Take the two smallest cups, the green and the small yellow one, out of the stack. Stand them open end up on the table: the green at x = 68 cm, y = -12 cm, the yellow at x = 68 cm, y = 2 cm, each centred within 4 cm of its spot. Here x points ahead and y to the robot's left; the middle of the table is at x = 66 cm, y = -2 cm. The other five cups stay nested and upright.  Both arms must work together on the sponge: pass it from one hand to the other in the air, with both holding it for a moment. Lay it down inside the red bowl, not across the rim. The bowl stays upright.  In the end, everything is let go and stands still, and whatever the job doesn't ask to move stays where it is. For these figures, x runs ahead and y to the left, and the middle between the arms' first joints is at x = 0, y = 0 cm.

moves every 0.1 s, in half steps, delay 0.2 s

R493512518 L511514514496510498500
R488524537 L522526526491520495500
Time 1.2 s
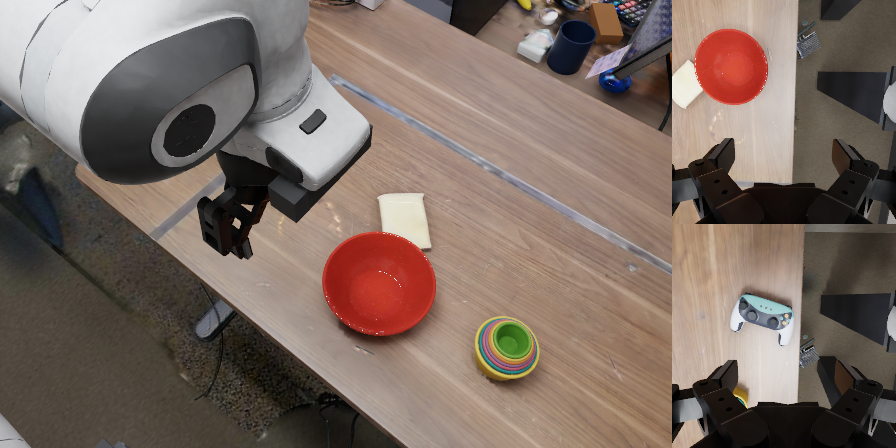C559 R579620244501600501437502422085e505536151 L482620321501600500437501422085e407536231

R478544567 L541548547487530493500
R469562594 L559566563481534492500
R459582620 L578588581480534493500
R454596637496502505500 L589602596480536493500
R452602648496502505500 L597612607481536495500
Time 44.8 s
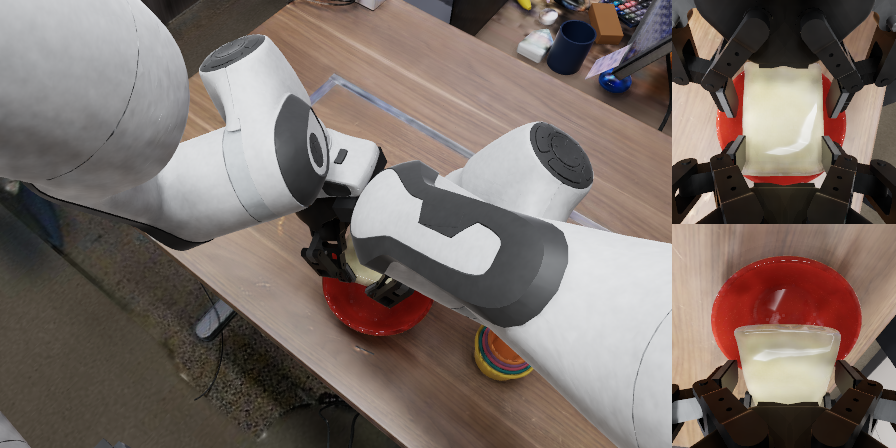C559 R514669334463592515463500407085e542546228 L507667336539590483463499407063e441530273

R499498496
R499498496
R499498496
R499498496
R499498496
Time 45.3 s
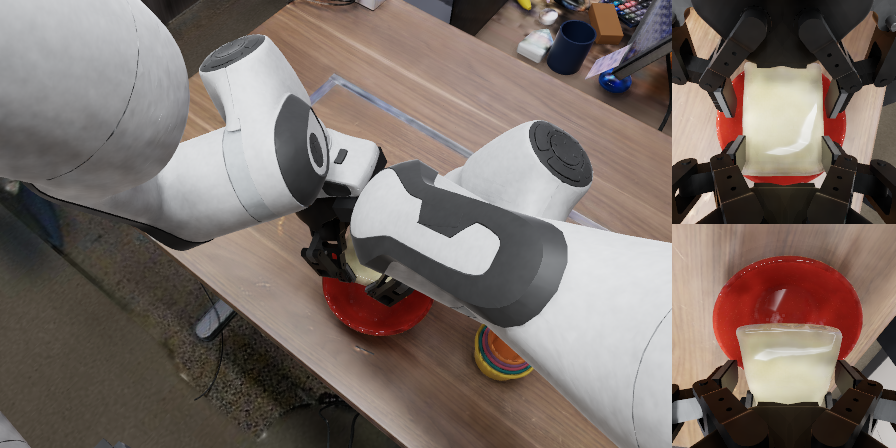C559 R514669334463592515463500407085e542546228 L507667336539590483463499407063e441530273

R499498496
R499498496
R499498496
R499498496
R499498496
R501498494
R501498494499500498460
R502498496499500498460
R502498496499500498464
R500498497500500500473
R502500499500500500483
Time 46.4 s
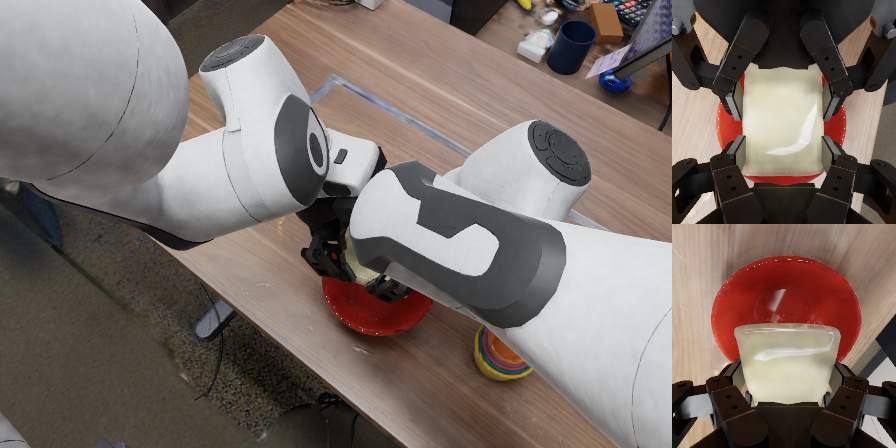C559 R514669333463592514463499407067e542546228 L506667336539590483463499407063e441530273

R502500499500500500484
R502500499500500500484
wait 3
L502500499500500500522
L502500499500500500522
L500500500500500500522
L500500500500500500515
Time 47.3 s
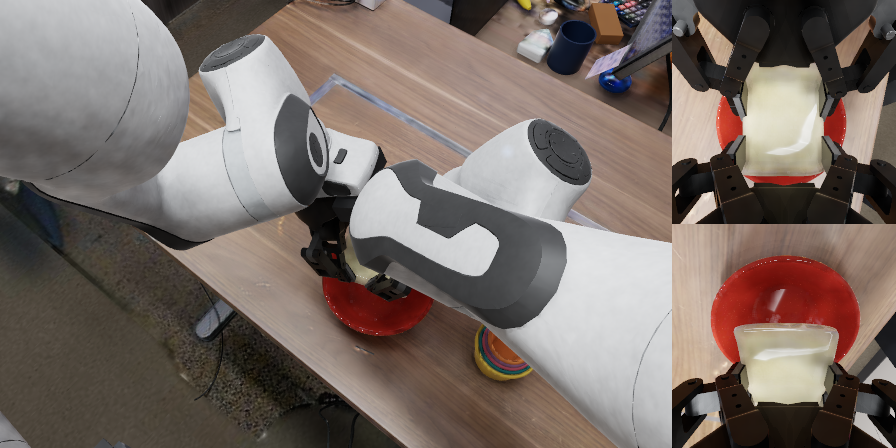C559 R514668333463592514463499407061e542546228 L506667336539590483463498407071e441530273

R503520498 L477484510500500500506
R506538498 L456468519
R507564500 L431448528
R505586506 L414432533
R501592512 L418430528
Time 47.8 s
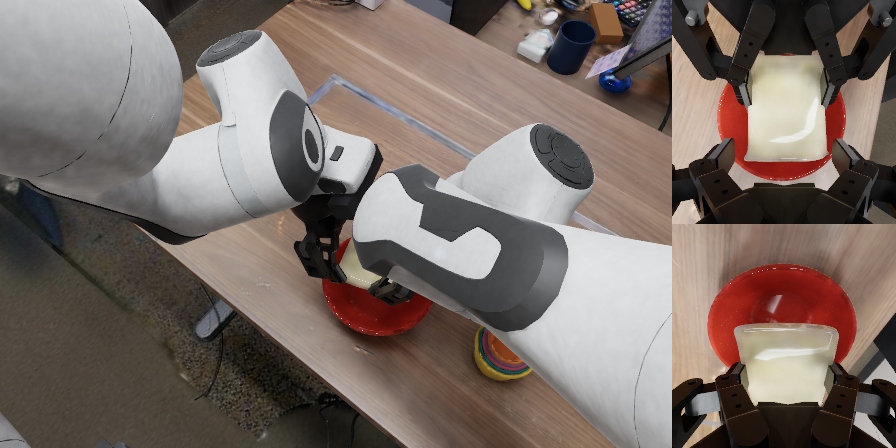C559 R516671331464592513462498408061e543547229 L503665338538591483461498408085e439530272

R498592517507498500490 L429436519
R497574520507498500490 L450452508
R496554521507496500490 L467466500
R497538522507496500490 L482480493
R498528524507496500490 L490490490
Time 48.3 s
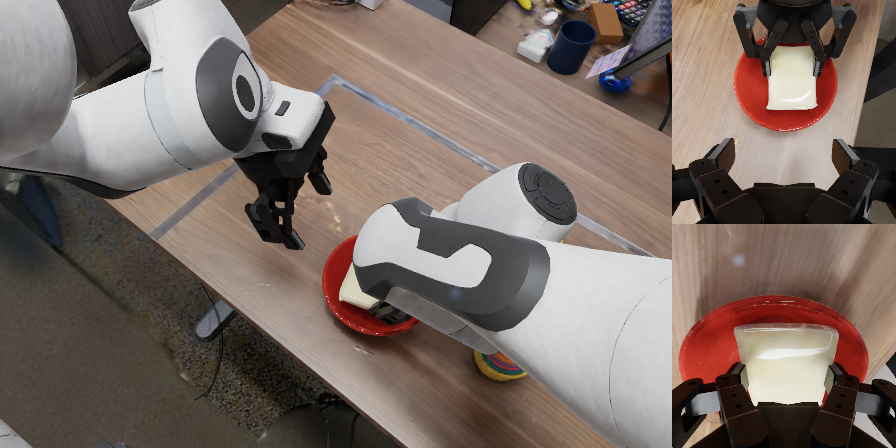C559 R516684330464592512461497408061e545551234 L490656344539591483462499408085e432529267

R500520526507496500490 L493494490
R500518526507498500490 L493494490
R499516528507498500490 L493494490
R498516527507498500490 L493494490
R498516527507498500490 L494494492
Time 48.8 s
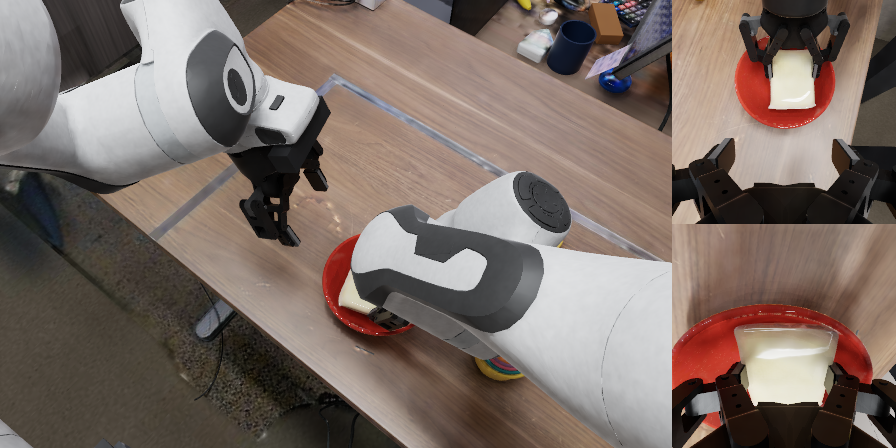C559 R516685329464593512461497408061e545552235 L490655344539591483462499408085e431528266

R498516527507498500490 L494496492
R498514524506498501490 L496496495
R499512518 L498498497
R500506510
R501502504
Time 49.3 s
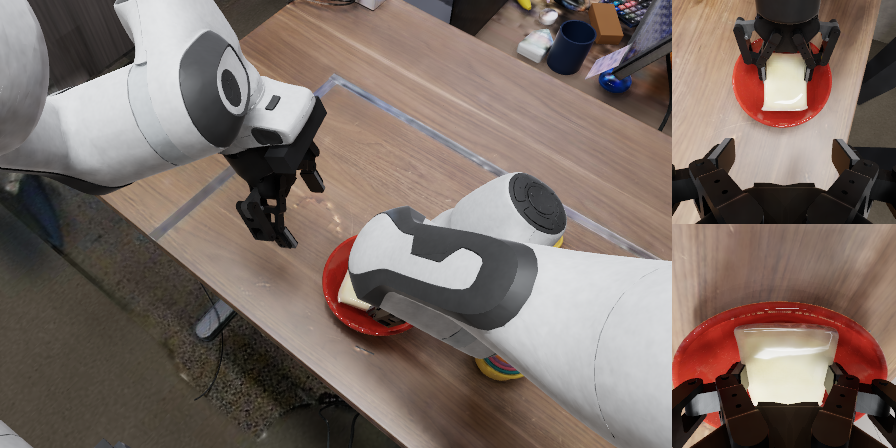C559 R516687332464592514462499408061e545554236 L489654343539590483463498407085e430528265

R500496500
R499494498
R500494497
R500496497
R499496496
R499496496
R499496496
R499496496
R499496496
R499496496
R499496496
R499496496
R499496496
R499498496
R501500494
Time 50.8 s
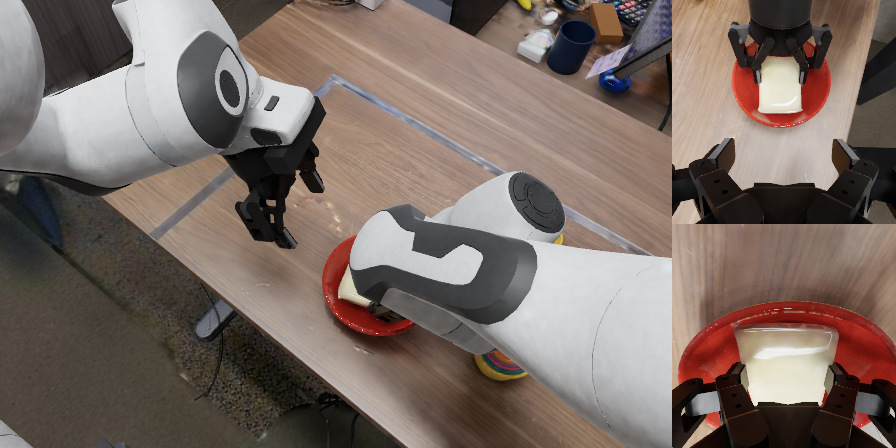C559 R516687333464592515462500407061e546555237 L489654343539590483463499407085e430528264

R501500494
R501500494
R501500494
hold
R502500499500500500524
R502500499500500500524
